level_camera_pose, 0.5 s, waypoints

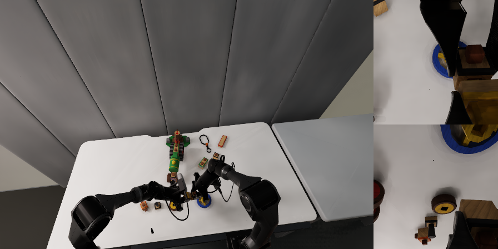R 17 898 314, -40 89 -21, 29 -10 -95, 31. L -24 894 302, 65 74 13, 30 -9 -95, 31. Camera 1007, -2 76 65, 100 3 0
R504725328460589479529490405031 L494724325565574513530491405031

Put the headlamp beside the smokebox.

R503723328459588478530490405000 L497724325567573512528490405000
